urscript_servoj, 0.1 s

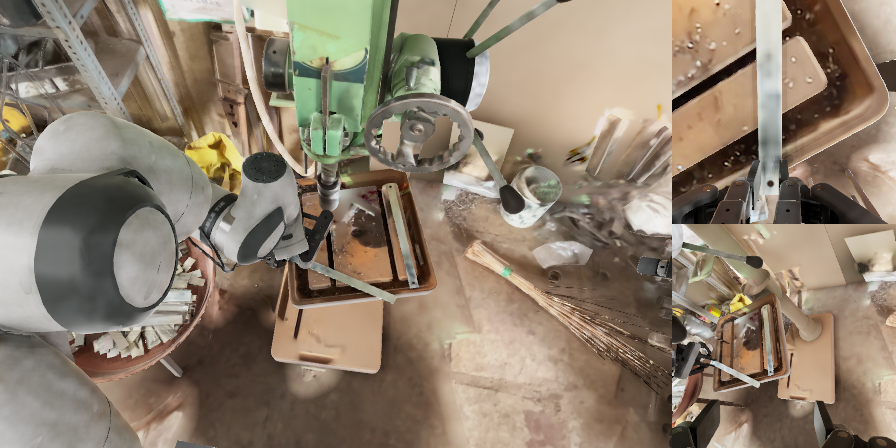R joints 15 -55 -33 -158 11 129 -17, 387 -292 527, 43 50 -75, 13 -86 -49, 78. L joints 24 24 -22 -139 26 161 83, 486 264 155, 3 -1 -100, -97 24 -3, 20. Camera 107 87 1040, 47 8 -88, 18 -98 0
servoj([0.2599, -0.9575, -0.5673, -2.7500, 0.1934, 2.2583, -0.3017]) # right
rq_move(32) # right
servoj([0.4227, 0.4175, -0.3826, -2.4322, 0.4580, 2.8174, 1.4463]) # left
rq_move(199) # left

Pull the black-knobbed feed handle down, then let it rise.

servoj([0.3852, -0.9245, -0.7132, -2.7264, 0.2986, 2.2759, -0.3967]) # right
rq_move(39) # right
servoj([0.4302, 0.4029, -0.3915, -2.4408, 0.4460, 2.8132, 1.4524]) # left
rq_move(255) # left
